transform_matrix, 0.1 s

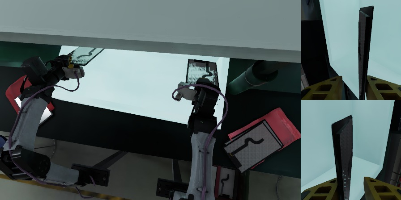R 504 -267 147, 75 -3 -66, 66 -2 75, 25. L 550 342 161, 77 -5 -64, -64 3 -77, 25. Camera 331 -149 840, 11 13 -99, 12 -99 -12
right matrix: 0.035 0.663 0.748 0.504 0.999 -0.024 -0.026 -0.267 0.000 0.748 -0.664 0.147; gripper: 0.025
left matrix: -0.056 -0.636 0.770 0.550 -0.998 0.032 -0.046 0.342 0.005 -0.771 -0.637 0.161; gripper: 0.025

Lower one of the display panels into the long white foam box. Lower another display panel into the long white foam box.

right matrix: 0.035 0.766 0.641 0.492 0.999 -0.026 -0.024 -0.265 -0.001 0.642 -0.767 0.104; gripper: 0.051
left matrix: -0.047 -0.770 0.637 0.529 -0.999 0.029 -0.039 0.343 0.012 -0.638 -0.770 0.102; gripper: 0.050
